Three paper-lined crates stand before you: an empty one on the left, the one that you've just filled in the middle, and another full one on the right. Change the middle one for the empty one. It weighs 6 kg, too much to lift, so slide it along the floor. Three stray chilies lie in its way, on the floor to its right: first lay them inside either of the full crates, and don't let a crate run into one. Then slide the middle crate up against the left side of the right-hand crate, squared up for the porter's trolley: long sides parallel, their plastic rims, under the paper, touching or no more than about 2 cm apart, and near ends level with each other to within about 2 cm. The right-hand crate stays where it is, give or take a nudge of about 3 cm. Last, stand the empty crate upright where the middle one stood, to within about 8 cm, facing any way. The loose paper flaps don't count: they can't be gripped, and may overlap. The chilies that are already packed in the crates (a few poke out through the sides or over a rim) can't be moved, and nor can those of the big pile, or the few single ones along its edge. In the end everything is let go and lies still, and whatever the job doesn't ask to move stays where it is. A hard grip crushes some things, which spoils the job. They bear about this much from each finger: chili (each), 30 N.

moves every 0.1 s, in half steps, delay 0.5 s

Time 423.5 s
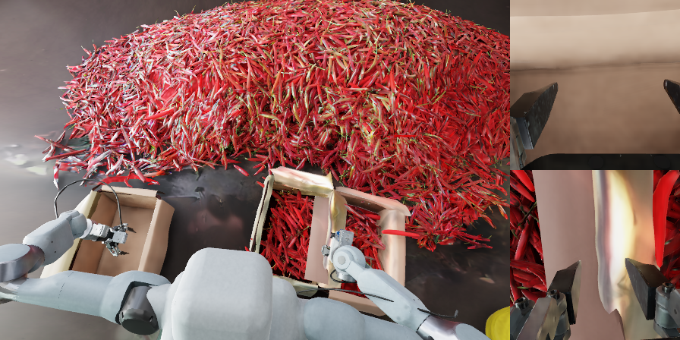C566 R586814298507596525597499477039e630695216 L376841306538592494486499401089e354698258

L538522499
L534510498
L534502498
L535498502
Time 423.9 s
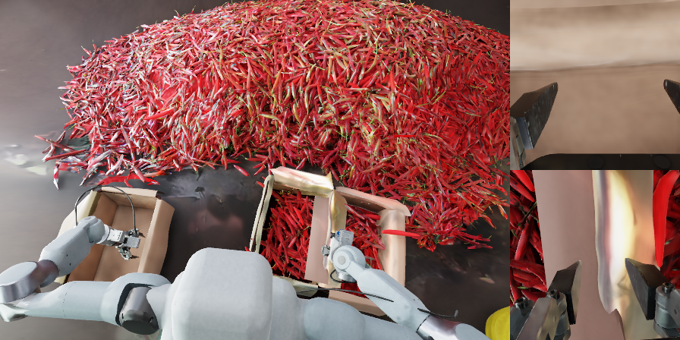C566 R586814298507596525597499477039e630695216 L381853305533594495486500401089e354711251

L545498502
L555496502500502498500
L557496502
L564496506500504498500
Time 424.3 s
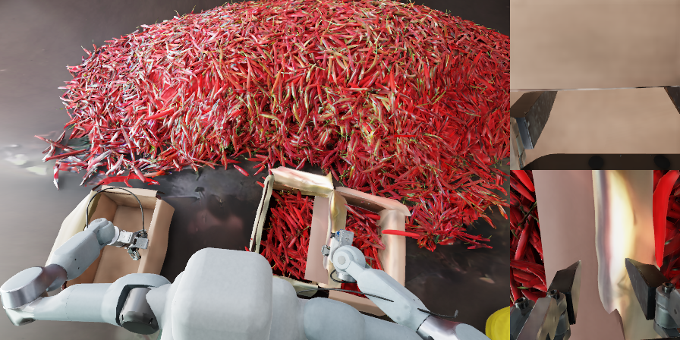C566 R586814298507596525597499477039e630695216 L387856306532595496487500401089e355717249

L569496508
L573494509
L572492507501504496500
L569492510502504498500e513540492
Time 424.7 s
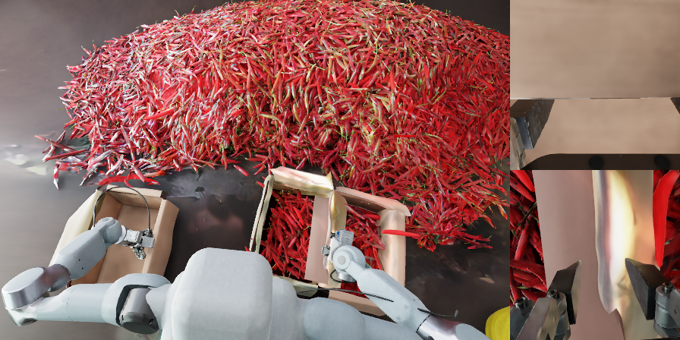C566 R586814298507596525597499477039e630695216 L394856306531595496487500401089e356719249

L569494510e515546491
L574492513501504496500
L570492516
L570492516
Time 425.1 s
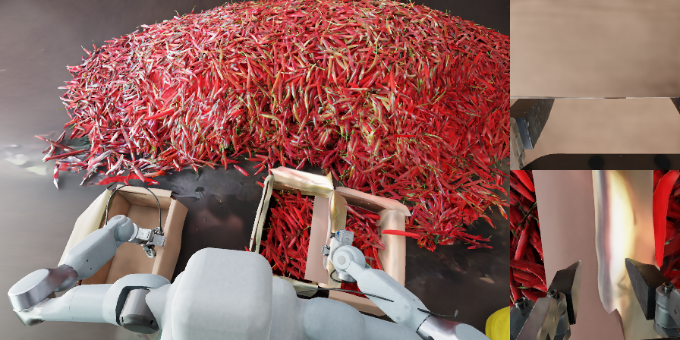C566 R586814298507596525597499477039e630695216 L407855308531595495485499401090e358726248

L570492514
L570492514502504498500
L570494516
L572492515
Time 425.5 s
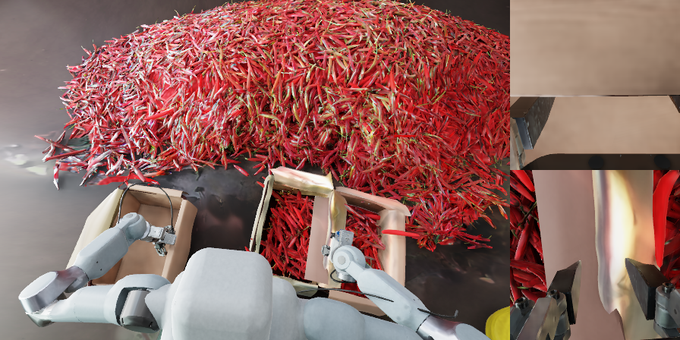C566 R586814298507596525597499477039e630695216 L419855311531595494483500401090e361734248

L570492514499504496500
L568492516
L566494518
L568494518502504498500
